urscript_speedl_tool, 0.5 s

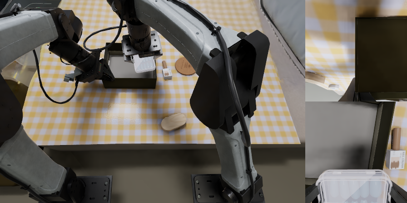R -30 427 354, 2 98 19, 98 -5 17, 69. L -143 466 297, 54 84 -3, -4 6 100, 2. Camera 551, 0 91 41, 100 0 0

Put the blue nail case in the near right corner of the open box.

speedl(in_tool([0.019, -0.017, 0.019, -0.05, 0.01, 0.10]), a=5) # right
rq_move(103) # right
speedl(in_tool([0.000, 0.000, 0.000, 0.00, 0.00, 0.00]), a=5) # left
rq_move(255) # left
